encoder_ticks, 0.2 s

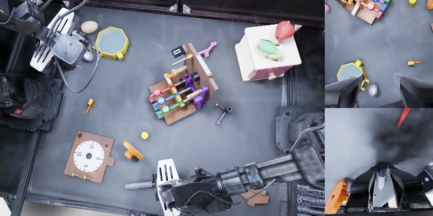R joints 26 29 3 -5 43 -165, -213 -7 14, -6 24 -97, -97 -25 -1, 18. L joints 27 -33 36 -6 67 52, 101 235 210, 5 -33 -94, -91 38 -18, 47. Camera -128 -18 718, 23 4 -97, 13 -99 -1
2350,2373,2084,1992,2541,171,18,2357,1678,2463,1982,2806,2636,47

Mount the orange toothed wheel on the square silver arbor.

2349,2312,2111,1997,2570,201,6,2239,1674,2494,2047,2768,2602,50
